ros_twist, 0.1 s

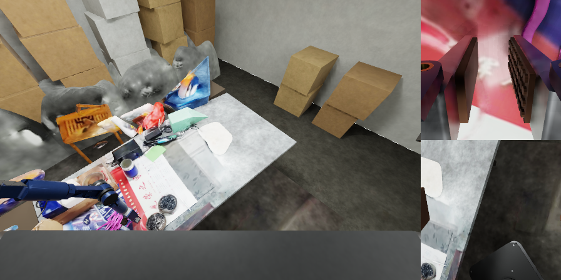R 249 -508 739, 57 -1 -82, -51 -79 -34, 75. L 274 416 25, -1 1 -100, 41 91 0, 19. Base. Camera 23 1 1049, 63 0 -78, 0 -100 0

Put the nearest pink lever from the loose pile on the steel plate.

right_twist: {linear: {x: 0.000, y: 0.000, z: 0.000}, angular: {x: 0.00, y: 0.00, z: 0.00}}
right_gripper: {position: 0.075}
left_twist: {linear: {x: 0.010, y: 0.022, z: 0.004}, angular: {x: 0.00, y: 0.00, z: 0.00}}
left_gripper: {position: 0.019}
cmd_vel: {linear: {x: 0.000, y: 0.000}, angular: {z: 0.00}}
